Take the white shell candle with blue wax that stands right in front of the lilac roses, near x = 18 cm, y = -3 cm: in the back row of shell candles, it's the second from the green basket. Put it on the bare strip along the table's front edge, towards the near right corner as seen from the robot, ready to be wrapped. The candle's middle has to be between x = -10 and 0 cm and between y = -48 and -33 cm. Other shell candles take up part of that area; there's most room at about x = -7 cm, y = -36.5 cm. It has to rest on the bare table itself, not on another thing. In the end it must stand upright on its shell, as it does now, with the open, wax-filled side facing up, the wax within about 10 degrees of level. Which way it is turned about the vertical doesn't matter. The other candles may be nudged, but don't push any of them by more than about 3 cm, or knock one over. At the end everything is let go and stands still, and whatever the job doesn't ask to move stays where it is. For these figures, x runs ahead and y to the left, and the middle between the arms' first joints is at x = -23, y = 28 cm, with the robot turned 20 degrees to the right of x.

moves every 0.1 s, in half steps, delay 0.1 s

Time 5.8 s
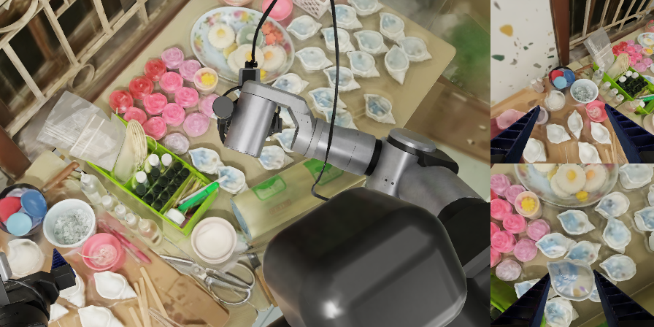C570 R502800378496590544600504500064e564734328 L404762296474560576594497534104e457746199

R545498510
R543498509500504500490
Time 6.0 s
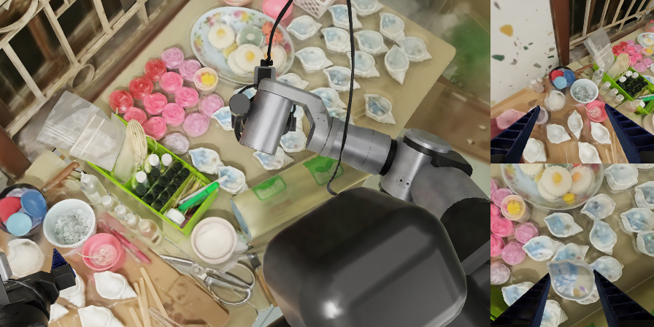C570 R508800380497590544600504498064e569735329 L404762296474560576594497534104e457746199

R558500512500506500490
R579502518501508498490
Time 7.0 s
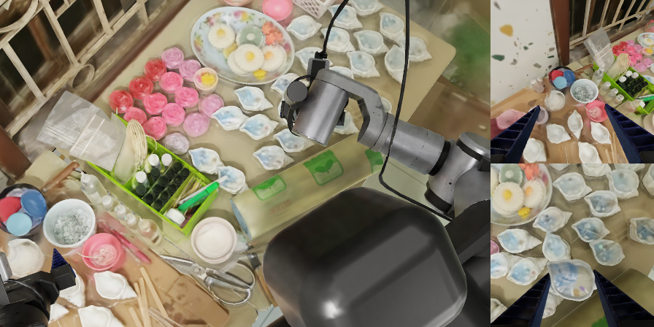C570 R535800385501590543599504489064e590735327 L404762296474560576594497534104e457746199

R546500511
R545500510501504498490
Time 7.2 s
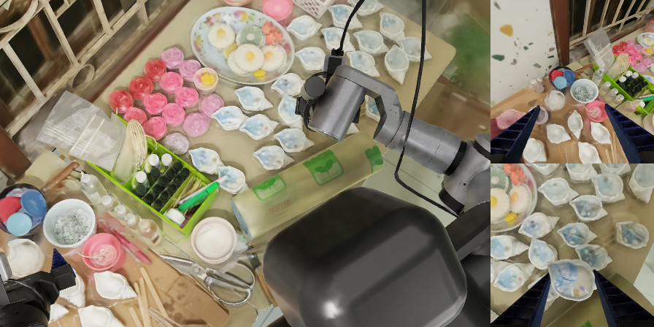C570 R541801386502590543599504487064e595734326 L404762296474560576594497534104e457746199

R558500512500506500490
R577500517501508498490
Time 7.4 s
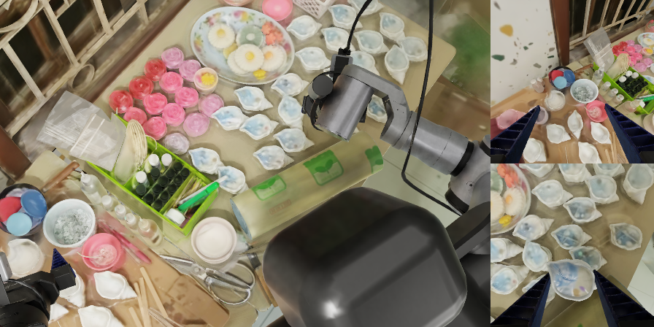C570 R546801387502590543599504486064e599734326 L404762296474560576594497534104e457746199

R545500510
R545500510500504500490
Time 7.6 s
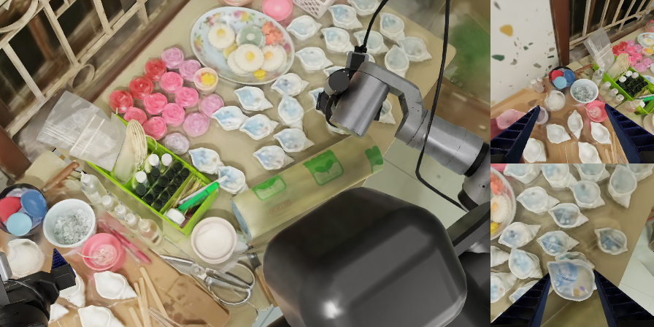C570 R553801388504590544599504483064e603733325 L404762296474560576594497534104e457746199

R555500513500504500490
R567500514501506498490
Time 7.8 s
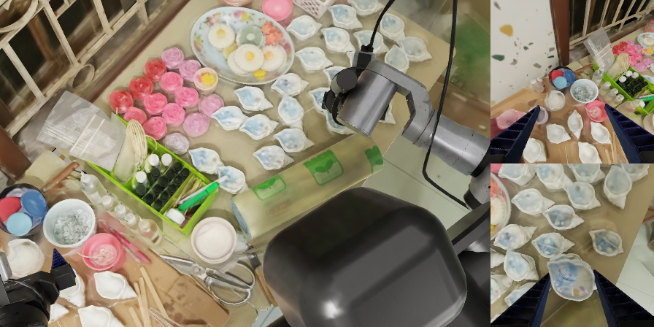C570 R557801389504590543598505482063e606732324 L404762296474560576594497534104e457746199

R546500509500504500490
R539498508500504500490
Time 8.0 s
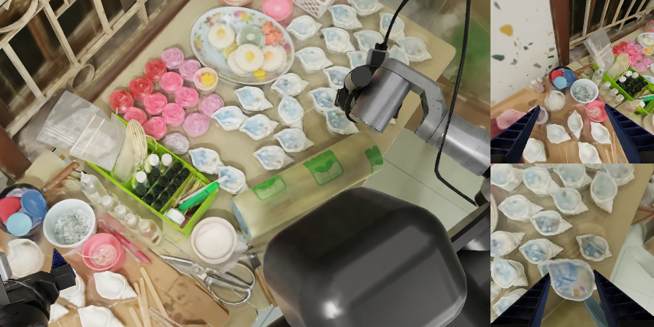C570 R562801390505590543598504481064e609730323 L404762296474560576594497534104e457746199

R533498509
R530500507
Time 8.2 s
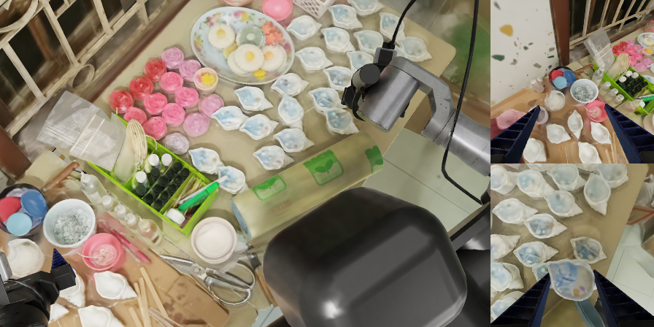C570 R566801391505590543598505480063e611730322 L404762296474560576594497534104e457746199

R522500506500504500490
R519500504
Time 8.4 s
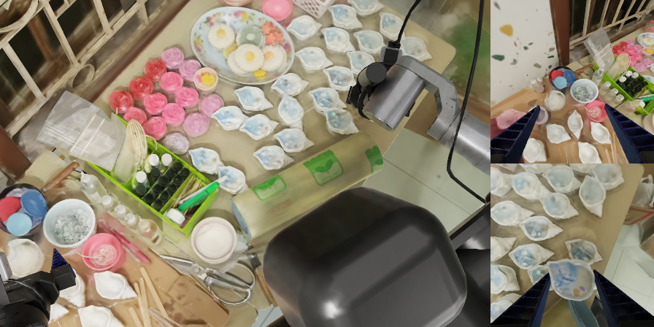C570 R568801391505590543598505479063e612729321 L404762296474560576594497534104e457746199

R518500506
R518500506
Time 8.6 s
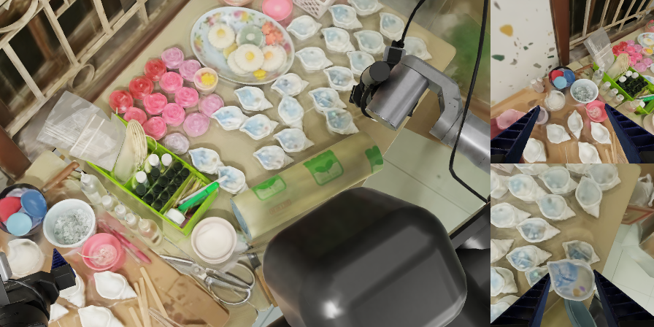C570 R570801392505590543597505478063e613729321 L404762296474560576594497534104e457746199

R518498506
R516498505
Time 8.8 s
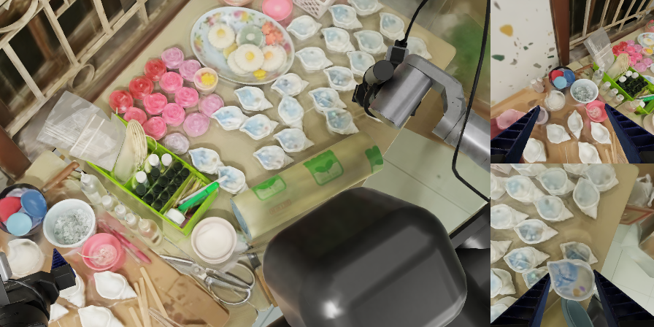C570 R571801392505590543597505478063e614728321 L404762296474560576594497534104e457746199

R510500503
R506500502
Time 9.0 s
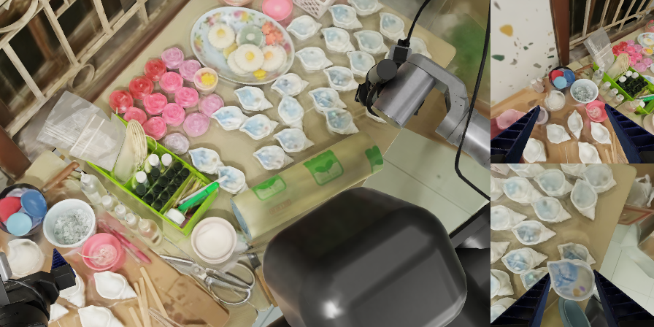C570 R572801392505590543597505478063e615728321 L404762296474560576594497534104e457746199

hold
hold
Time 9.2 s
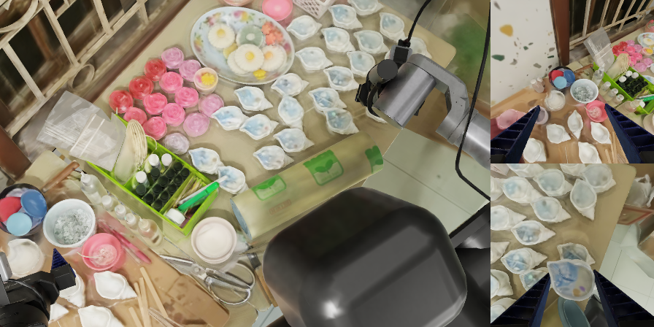C570 R573801392505590543597505478063e615728321 L404762296474560576594497534104e457746199

hold
hold
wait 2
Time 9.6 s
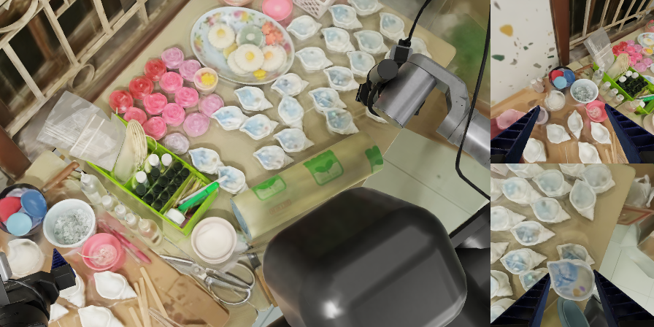C570 R573801393506590543597505478063e615728321 L404762296474560576594497534104e457746199

hold
R513500512
R525502523
R543502539
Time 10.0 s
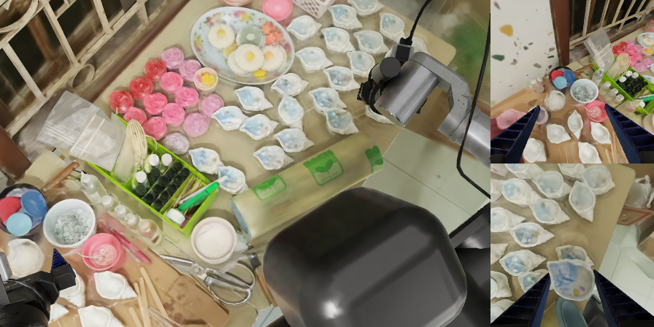C570 R574801394505590543598505478063e615727321 L404762296474560576594497534104e457746199

R550502547
R537498537
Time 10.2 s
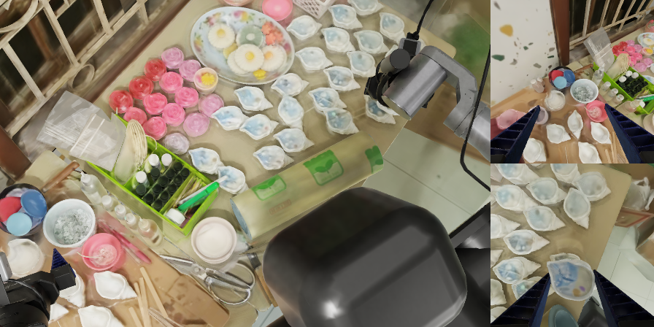C570 R579802398505590543598505479063e616726322 L404762296474560576594497534104e457746199

R536508536
R541520542
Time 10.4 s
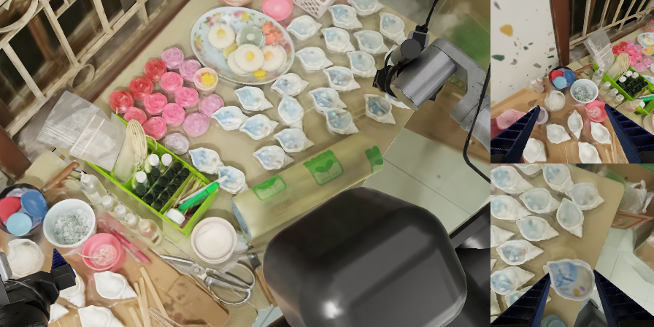C570 R583802402505590543598505478063e616725323 L404762296474560576594497534104e457746199

R547520541500504497490
R525530520
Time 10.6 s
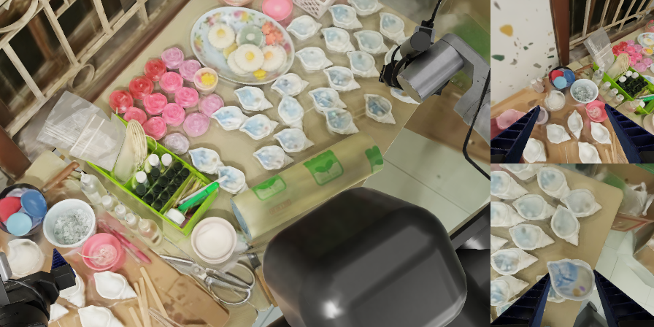C570 R587804406506590543598504478063e615724324 L404762296474560576594497534104e457746199

R504538505
R498542496
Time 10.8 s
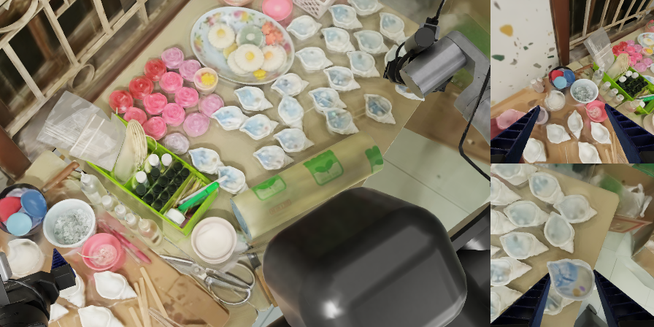C570 R589807408507590543597504477063e613725325 L404762296474560576594497534104e457746199

R497522500
R498518499
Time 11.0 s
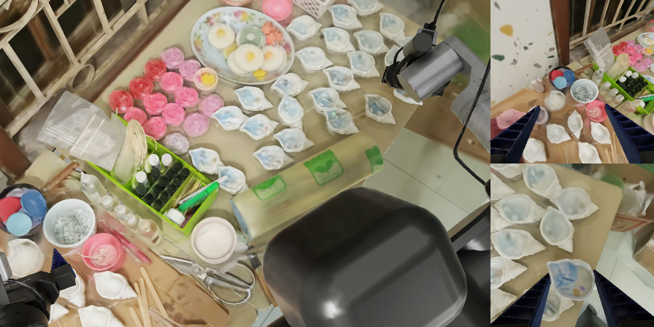C570 R590811408507590543597504477063e612726325 L404762296474560576594497534104e457746199

R497518500
R497520498
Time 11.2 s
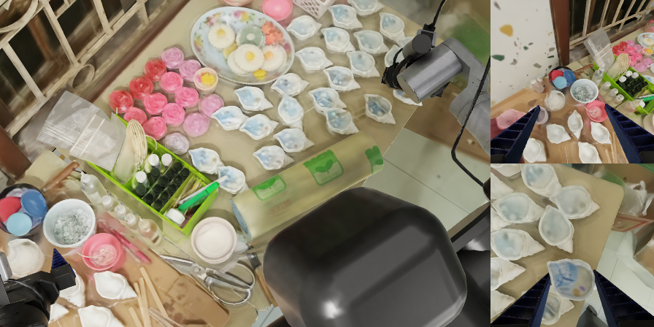C570 R590812408507590543597504477063e611727325 L404762296474560576594497534104e457746199

R496516499
R497516500
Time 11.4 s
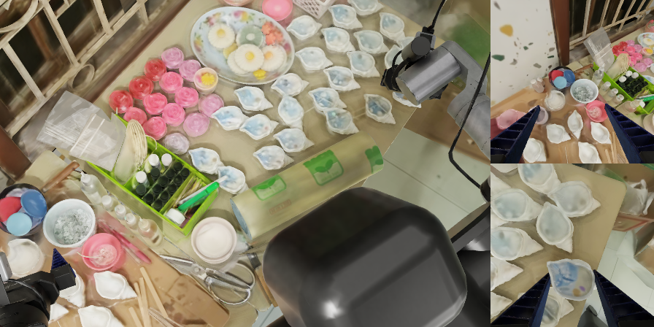C570 R590814408507590543597504477063e610728325 L404762296474560576594497534104e457746199

R498516499
R498516499
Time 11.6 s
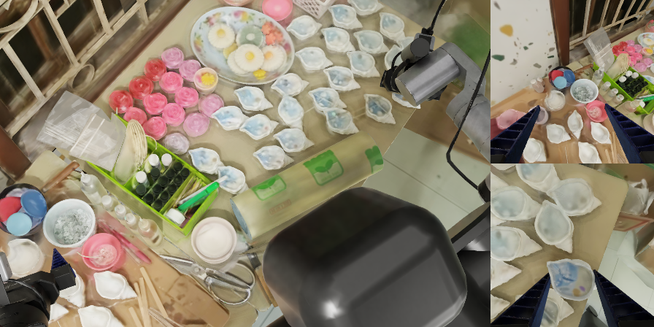C570 R590815408507590543597504477063e610728325 L404762296474560576594497534104e457746199

R496512499
R496506499
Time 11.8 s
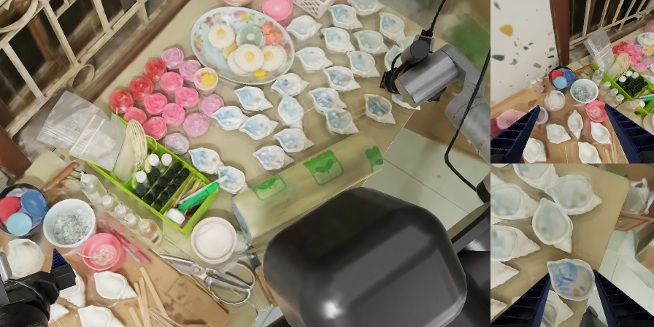C570 R590817408507590543597504477063e609728325 L404762296474560576594497534104e457746199

R496502499
hold
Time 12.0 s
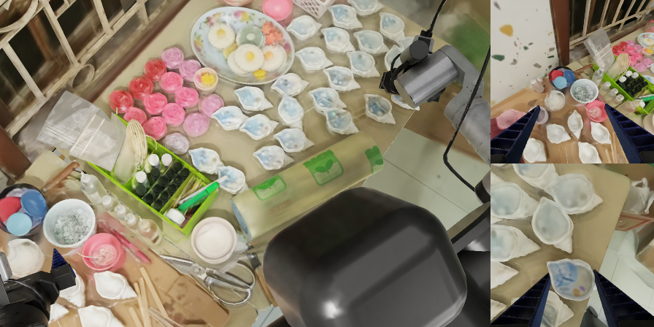C570 R590817408507590543597504477063e609729325 L404762296474560576594497534104e457746199

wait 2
R497500500500500500514
R498500499500500500512
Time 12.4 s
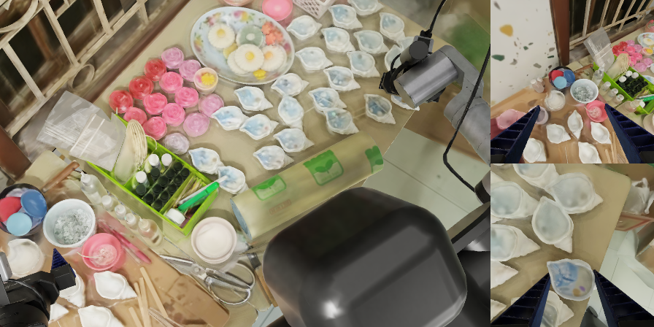C570 R589817408507590543597503477065e609729325 L404762296474560576594497534104e457746199

R498500499500500500509
hold
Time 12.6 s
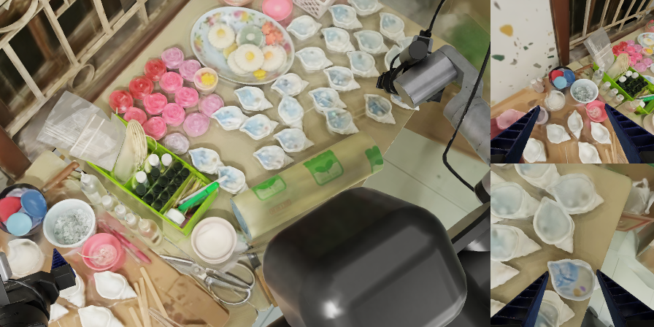C570 R589817408507590543597504477074e609729325 L404762296474560576594497534104e457746199

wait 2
R500488493
R499474487
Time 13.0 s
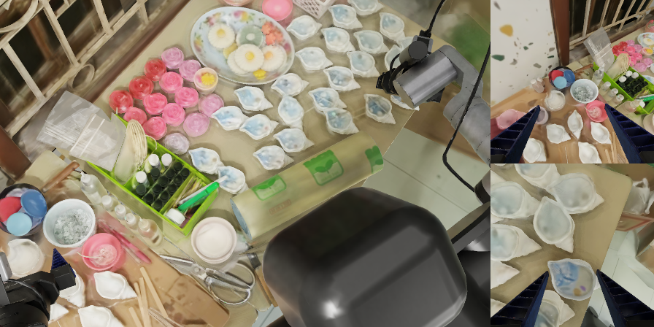C570 R589817408507590543597504477074e609729325 L404762296474560576594497534104e457746199

R499450482
R494436474
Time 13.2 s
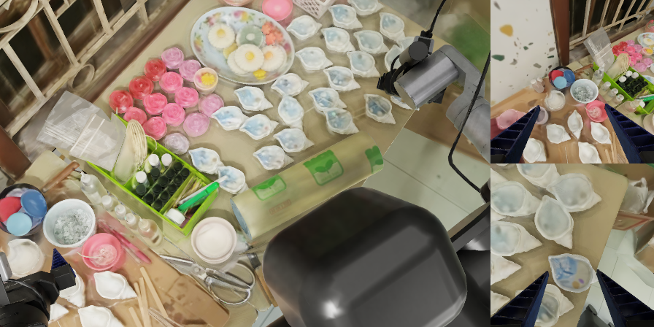C570 R589814406507590543597503477074e612728324 L404762296474560576594497534104e457746199

R492428470
R494424468
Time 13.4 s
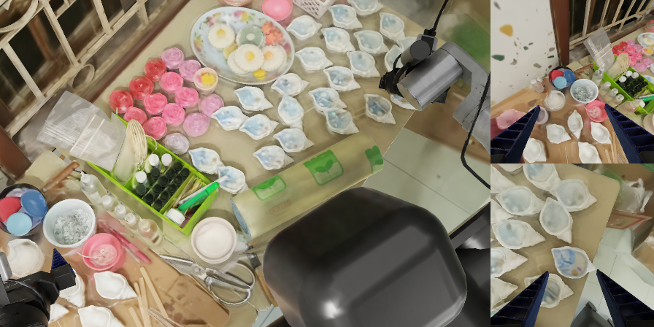C570 R589807403507590542597503476074e616725322 L404762296474560576594497534104e457746199

R496452482
R498482496
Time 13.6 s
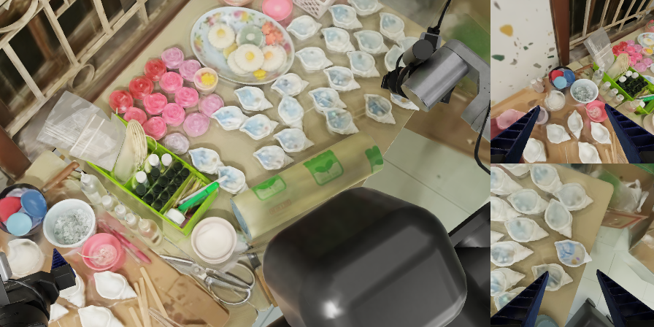C570 R588801400507590543597503477074e619723321 L404762296474560576594497534104e457746199

R500498500
R502498501
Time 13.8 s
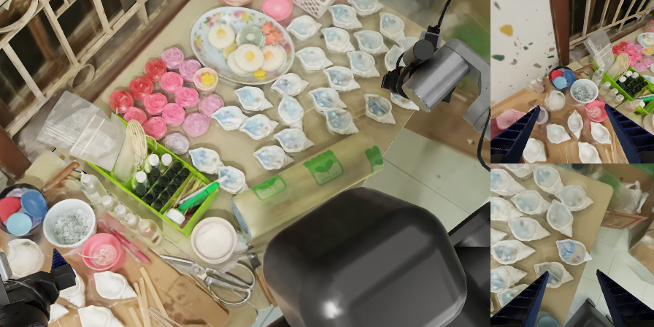C570 R588800399507590543597503477074e620723320 L404762296474560576594497534104e457746199

hold
hold
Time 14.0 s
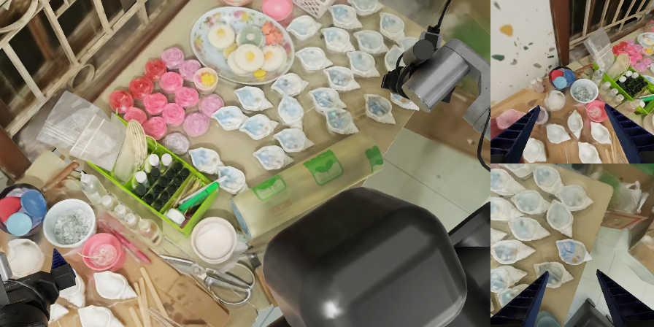C570 R588800399507590543597503477074e620723320 L404762296474560576594497534104e457746199

hold
hold
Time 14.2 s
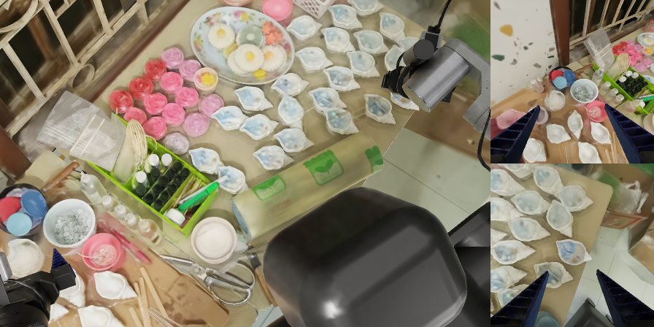C570 R588799399507590543597503477074e620723320 L404762296474560576594497534104e457746199

hold
hold
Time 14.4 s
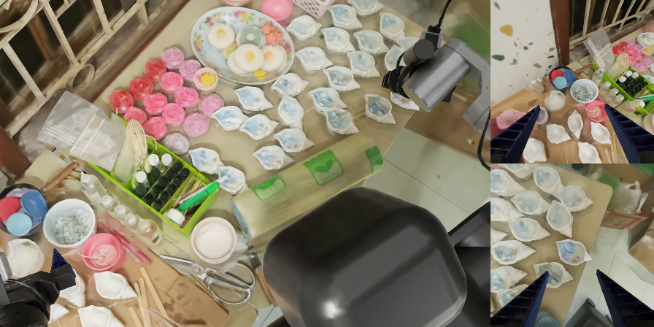C570 R588799399507590543597503477074e620722320 L404762296474560576594497534104e457746199

hold
hold
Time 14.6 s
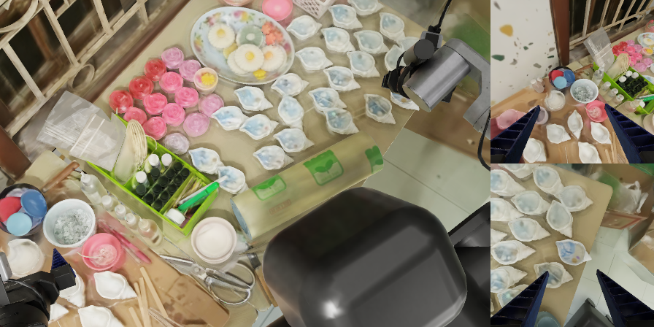C570 R588799399507590543597503477074e620722320 L404762296474560576594497534104e457746199

hold
hold
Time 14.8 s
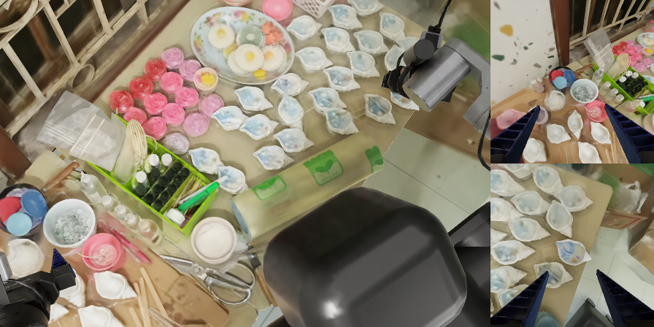C570 R588799399507590543597503477074e620722320 L404762296474560576594497534104e457746199

hold
hold
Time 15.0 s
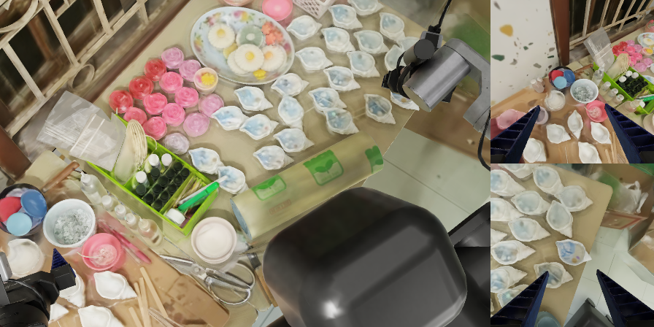C570 R588799399507590543597503477074e620722320 L404762296474560576594497534104e457746199

done
